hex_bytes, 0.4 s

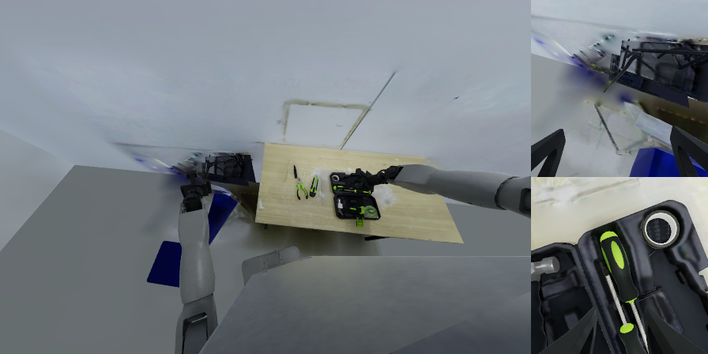R 540 810 376, -39 91 17, 40 0 92, 41. L -361 724 337, -31 63 71, 95 16 27, 89. Base. Head -15 62. Camera 911, 0 88 47, 100 0 0

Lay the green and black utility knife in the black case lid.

B677119694F6731EC966F800800800800800800030800800800800800
